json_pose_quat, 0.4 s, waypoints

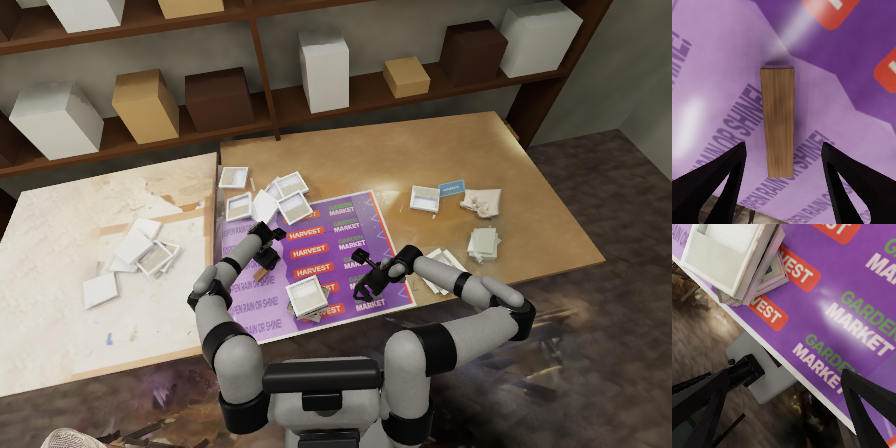R 353 -105 140, 1 49 -87, 74 -59 -32, 90. L 503 241 49, -1 -1 -100, -65 -76 1, 62. Camera -104 -33 1212, 55 1 -83, -2 -100 -3
{"right": {"position": [0.353, -0.105, 0.140], "rotation": [0.231, -0.884, -0.391, -0.108], "gripper": 0.090}, "left": {"position": [0.503, 0.241, 0.049], "rotation": [0.008, 0.938, -0.347, -0.001], "gripper": 0.062}}

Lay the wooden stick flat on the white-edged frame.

{"right": {"position": [0.353, -0.106, 0.140], "rotation": [0.230, -0.885, -0.391, -0.108]}, "left": {"position": [0.504, 0.249, 0.026], "rotation": [0.003, 0.939, -0.344, -0.002]}}
